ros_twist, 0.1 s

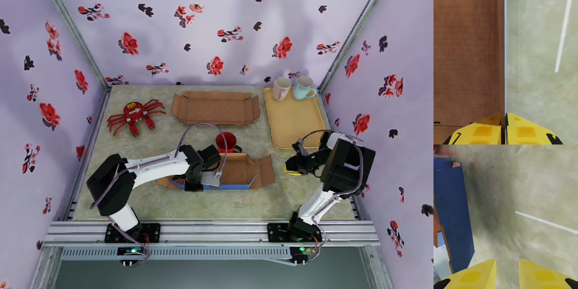R 236 -301 54, -2 69 -72, 2 -72 -69, 17. L 171 72 53, 4 0 -100, -100 0 -4, 2. Camera -174 2 949, 51 -1 -86, -1 -100 1

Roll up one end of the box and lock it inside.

right_twist: {linear: {x: -0.002, y: 0.001, z: -0.032}, angular: {x: 0.02, y: -0.02, z: -0.01}}
right_gripper: {position: 0.018}
left_twist: {linear: {x: 0.000, y: 0.000, z: 0.000}, angular: {x: 0.00, y: 0.00, z: 0.00}}
left_gripper: {position: 0.000}
